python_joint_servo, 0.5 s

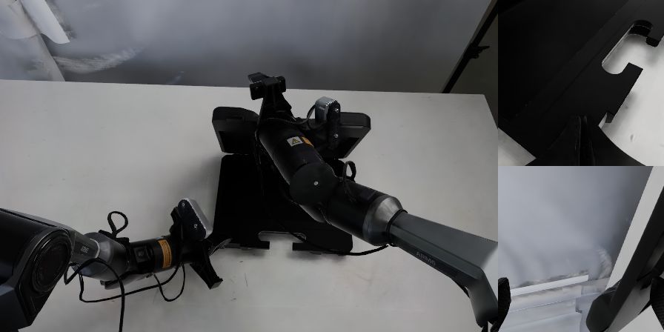R joints 44 107 -74 69 -25 27, 453 16 258, 90 32 -29, -26 -12 -96, 99. L joints -15 116 -31 51 -48 -14, 312 81 39, 43 -71 -56, -86 -52 0, 0. Camera 7 30 747, 56 1 -83, 1 -100 0
right.servo_j([0.765, 1.873, -1.291, 1.200, -0.430, 0.474])
right.gripper.move(0.099)
left.servo_j([-0.268, 2.022, -0.543, 0.885, -0.829, -0.236])
left.gripper.move(0.000)

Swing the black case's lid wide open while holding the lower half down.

right.servo_j([0.603, 2.078, -1.568, 0.757, -0.271, 0.834])
left.servo_j([-0.267, 2.038, -0.541, 0.889, -0.799, -0.233])
